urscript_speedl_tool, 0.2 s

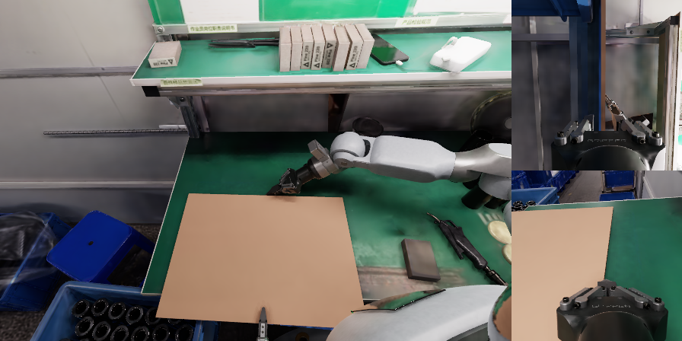R 17 697 462, -81 58 -12, -8 10 99, 0. L -5 701 111, 3 0 100, 0 -100 0, 29. Camera 707, -3 77 63, 100 3 0

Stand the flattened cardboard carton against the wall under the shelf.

speedl(in_tool([-0.001, -0.018, 0.001, 0.00, 0.00, 0.00]), a=5) # right
rq_move(255) # right
speedl(in_tool([0.001, 0.000, -0.001, 0.00, 0.00, 0.00]), a=5) # left
rq_move(180) # left
